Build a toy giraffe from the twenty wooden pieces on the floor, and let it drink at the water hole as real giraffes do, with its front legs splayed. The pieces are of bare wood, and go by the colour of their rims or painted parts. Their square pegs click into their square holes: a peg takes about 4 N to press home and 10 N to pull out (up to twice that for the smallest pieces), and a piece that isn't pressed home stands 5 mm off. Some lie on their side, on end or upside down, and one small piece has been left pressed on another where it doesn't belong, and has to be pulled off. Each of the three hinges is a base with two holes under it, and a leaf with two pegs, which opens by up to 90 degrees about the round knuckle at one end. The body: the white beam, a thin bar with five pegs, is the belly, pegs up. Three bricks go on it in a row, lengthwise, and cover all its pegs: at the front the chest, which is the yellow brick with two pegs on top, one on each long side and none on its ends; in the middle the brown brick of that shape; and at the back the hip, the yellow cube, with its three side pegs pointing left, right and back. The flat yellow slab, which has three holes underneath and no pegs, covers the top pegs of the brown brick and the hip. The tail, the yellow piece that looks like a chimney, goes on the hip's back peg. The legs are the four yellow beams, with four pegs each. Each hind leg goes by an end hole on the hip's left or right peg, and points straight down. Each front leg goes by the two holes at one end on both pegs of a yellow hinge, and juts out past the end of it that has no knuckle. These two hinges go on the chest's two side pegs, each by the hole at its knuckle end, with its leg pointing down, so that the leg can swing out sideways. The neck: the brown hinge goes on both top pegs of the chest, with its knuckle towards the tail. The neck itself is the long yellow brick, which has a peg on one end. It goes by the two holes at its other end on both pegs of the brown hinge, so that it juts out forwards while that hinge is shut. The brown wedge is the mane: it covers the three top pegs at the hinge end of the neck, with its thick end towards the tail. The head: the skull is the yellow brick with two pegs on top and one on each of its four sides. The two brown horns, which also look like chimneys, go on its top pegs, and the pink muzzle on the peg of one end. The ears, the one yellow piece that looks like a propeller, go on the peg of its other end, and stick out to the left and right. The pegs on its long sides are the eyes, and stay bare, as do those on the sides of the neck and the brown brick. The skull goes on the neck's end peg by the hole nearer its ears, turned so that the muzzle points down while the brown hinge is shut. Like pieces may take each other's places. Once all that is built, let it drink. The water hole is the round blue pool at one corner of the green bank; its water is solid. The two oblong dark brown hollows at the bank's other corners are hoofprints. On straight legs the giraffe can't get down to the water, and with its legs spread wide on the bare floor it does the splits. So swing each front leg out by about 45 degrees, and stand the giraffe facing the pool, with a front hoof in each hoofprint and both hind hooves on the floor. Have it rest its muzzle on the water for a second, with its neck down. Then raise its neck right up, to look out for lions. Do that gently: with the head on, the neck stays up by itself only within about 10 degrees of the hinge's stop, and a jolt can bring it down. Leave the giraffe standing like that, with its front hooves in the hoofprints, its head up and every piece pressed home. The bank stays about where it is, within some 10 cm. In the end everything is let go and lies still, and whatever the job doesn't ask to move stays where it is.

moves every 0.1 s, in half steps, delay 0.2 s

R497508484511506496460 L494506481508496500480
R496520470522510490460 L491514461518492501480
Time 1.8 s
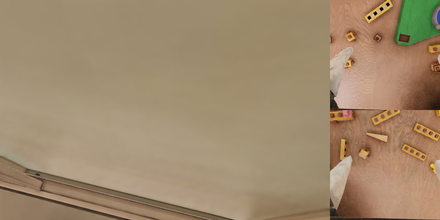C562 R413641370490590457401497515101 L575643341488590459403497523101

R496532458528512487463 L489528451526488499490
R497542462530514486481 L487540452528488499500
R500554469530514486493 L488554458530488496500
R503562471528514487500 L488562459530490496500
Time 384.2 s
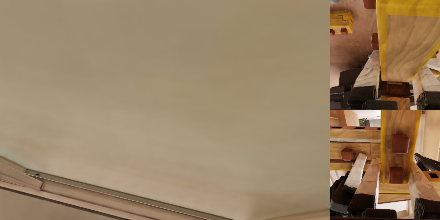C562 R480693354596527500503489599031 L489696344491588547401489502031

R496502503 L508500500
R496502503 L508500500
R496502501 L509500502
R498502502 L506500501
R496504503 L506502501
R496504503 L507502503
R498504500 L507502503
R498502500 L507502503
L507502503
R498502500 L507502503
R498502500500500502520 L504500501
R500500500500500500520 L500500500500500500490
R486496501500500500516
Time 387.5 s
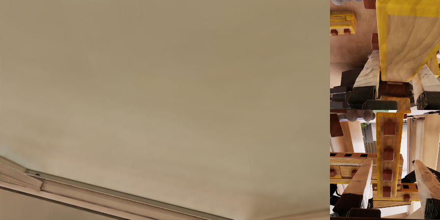C562 R470706358596529498505489599049 L490696344492588547401490503031

R511502494499500496500
R519504490501498496500
R519506492501498496500
R516506497
R514506501
R515506503
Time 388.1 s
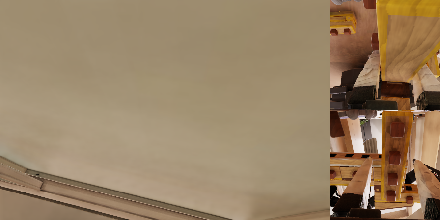C562 R473706356597526499504490599049 L490696344492588547401490503031

R514508501
R514508501
R513506502
R507504503500500502460
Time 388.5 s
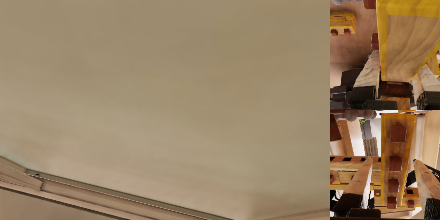C562 R476707356597525499504489599049 L490696344492588547401490503031

R500504502500500502460
R498502502500500502465
R498502502500500502470
R500502502500500502470
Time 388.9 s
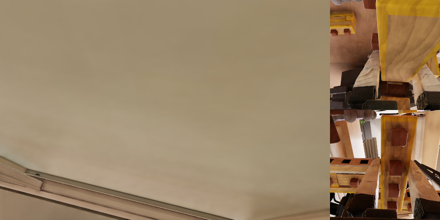C562 R478708356597525499504490599031 L490696344492588547401490503031

R500502500500500502470
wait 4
R494498499501498514490
R487494496501498526490
R482490499500496533490 L496496501
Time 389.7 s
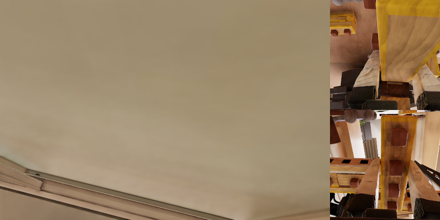C562 R477708356596527499504490599031 L491696344493588547401490503031

R479488496500496533490 L496496499
R479486496500496533490 L496496499
R481484495500496533490 L496496499
R481484497500496533490 L498496500
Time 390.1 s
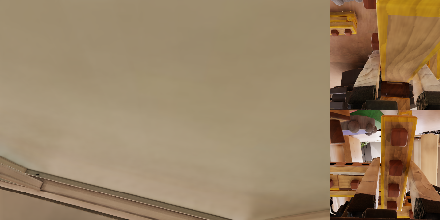C562 R474707356588548502504490599031 L491696344493588547400491503031

R481484495500496533490
R483482495500496531490
R485482495500496531490
R485482497500496533490
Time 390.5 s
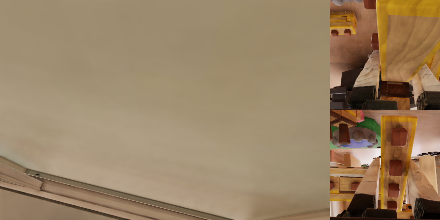C562 R471704355574567504504490599031 L491696344493588546401490503031

R485480497500496533490
R487480496502496530490
R489480496502496530490
R493486497499498518490
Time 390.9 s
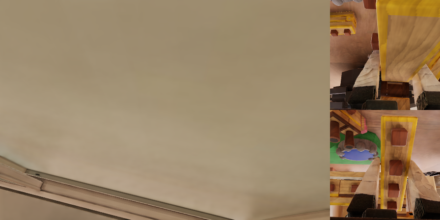C562 R468701355556583506504490599031 L490696344492588546401490503031

R498492498
R502498500
hold
hold
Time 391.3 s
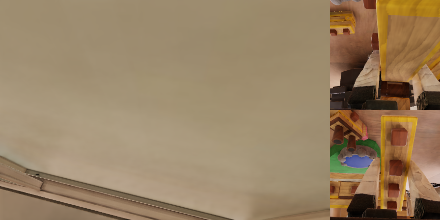C562 R467699355546588507504490599031 L490696344492588547401489503031

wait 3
R502506500500500492490
R502510502499502486490
R503510504499502486490
R500506502501502494490
R498504500
hold
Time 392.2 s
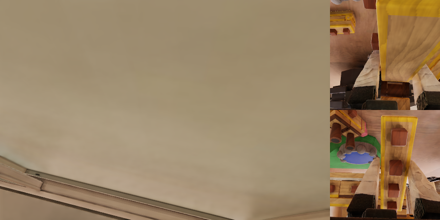C562 R467700355553585507504490599031 L490696344492588547401489503031

hold
hold
hold
hold
R500500500500500500518 L500500500
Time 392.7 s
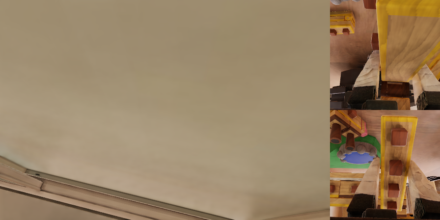C562 R467701355553584507504490599031 L490696344492588547401489503031

R502498500500500500518
R493484497500500500514
R485468495
R460464495499504504500
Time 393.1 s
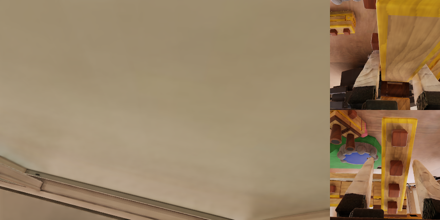C562 R467701356553584507504489599046 L490696344492588547401490503031

R439466501501506508500
R417494516505510517500 L497486496498504500490
R404520522509516525500 L495474493494508501490
R398534530509518529500 L492456481490512502490
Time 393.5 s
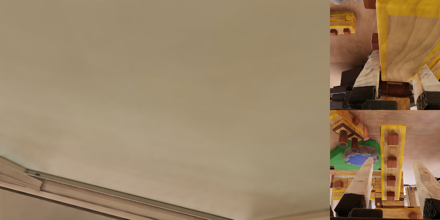C562 R458696356549587507508488599047 L490696344493588547401490504031

R396536534509518529500 L492446469486514501490
R397536536509518529500 L492450469488510500490
R399536537509518529500 L491462475490508502490
R399538537509518529500 L497480486494504501490
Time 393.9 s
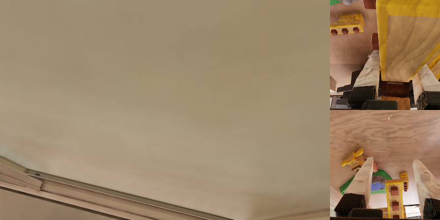C562 R437703360531595506522487597047 L490688341499591541401492514031

R397538538508518529500 L499492494
R397538536506520529500 L499498496
R397538536506520529500 L497498494
R397538536504520530500 L499498496
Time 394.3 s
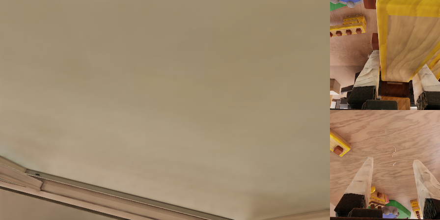C562 R416710365512599507537489592047 L490685339499592538402492516031

R396540532502520530500
R414542530501516524500
R430544527500512520500 L497500496
R465538519500508510500
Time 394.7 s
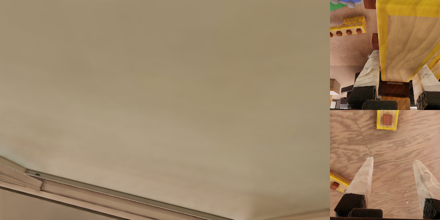C562 R396717372493599508551497586047 L490685339499593538402492516031

R490532512
R503518504
R504508499
R504502497
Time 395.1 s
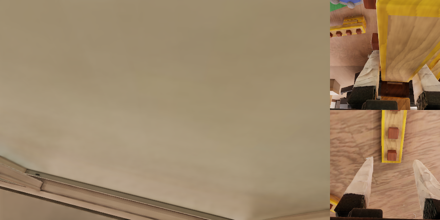C562 R388724375486599509555500583047 L490685339499593538402492516031

R503502495
R503502495
R506502497
R506500497
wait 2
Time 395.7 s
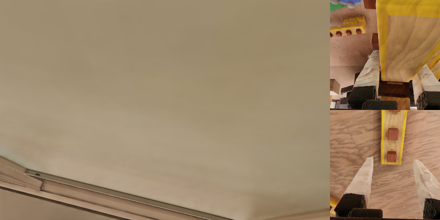C562 R388724375486599509555500583047 L490685339499593538402492516031

hold
R504514499
R506524497502500502500
R506524497
R504520499
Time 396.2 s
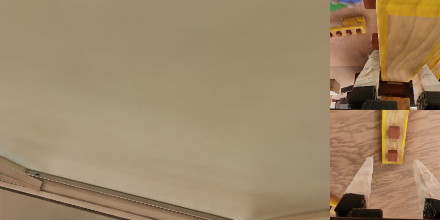C562 R389726374485599509555501583047 L490685339499593538402492516031

R498518502
R499518504
R499518504
R501518504
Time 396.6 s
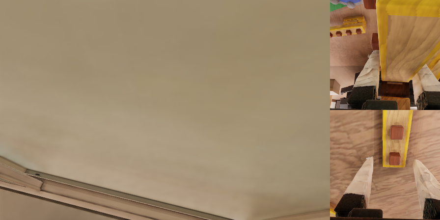C562 R389729374485598509555501584047 L490685339499593538402492516031

R499516504
R501514504
R500508502500500500460
R500504502500500500460
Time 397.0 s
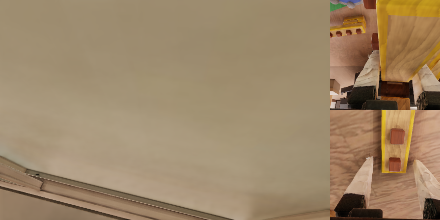C562 R389732374485598509555500584047 L490685339499593538402492516031

R500502502500500500467
R500502502500500500470
R500502500500500500470
R500502500500500500470
